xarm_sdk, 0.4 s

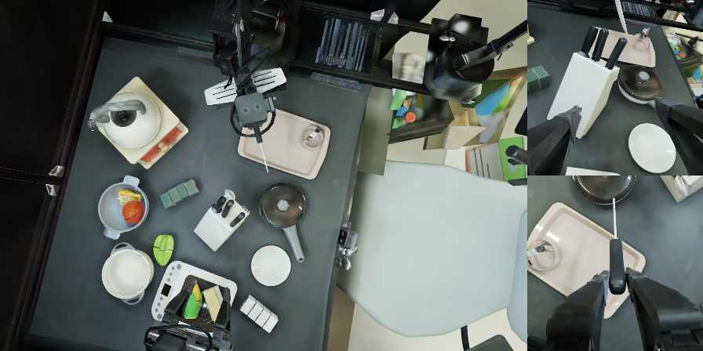R -42 -199 194, -28 47 -84, 89 44 -5, 13. L -19 146 200, -10 -93 -36, -97 1 25, 62. Camera -84 -18 895, 1 -11 -99, -98 -19 2
right.set_servo_cartesian([-42.2, -199.4, 194.3, -176.6, -33.1, 114.6])
right.set_gripper_position(175)
left.set_servo_cartesian([-19.0, 145.9, 200.1, 145.0, -64.1, -58.5])
left.set_gripper_position(843)

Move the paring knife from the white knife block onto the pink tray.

right.set_servo_cartesian([-54.3, -226.6, 145.2, -177.3, -40.4, 139.9])
right.set_gripper_position(0)
left.set_servo_cartesian([-18.8, 145.8, 200.2, 145.0, -64.1, -58.4])
